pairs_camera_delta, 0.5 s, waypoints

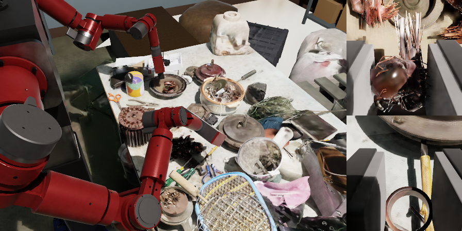R 142 61 1001, 45 21 87, 70 52 -49, 18. L -60 -196 1324, 14 71 69, 15 68 -72, 19. Camera 849, 0 -73 -68

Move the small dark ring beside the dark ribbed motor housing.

R: position x=-77 y=-75 z=+71 rotation rx=-8.3 ry=-8.7 rz=+1.0 grip=-6 | L: position x=-2 y=+33 z=+30 rotation rx=+0.0 ry=-0.2 rz=+0.2 grip=-6
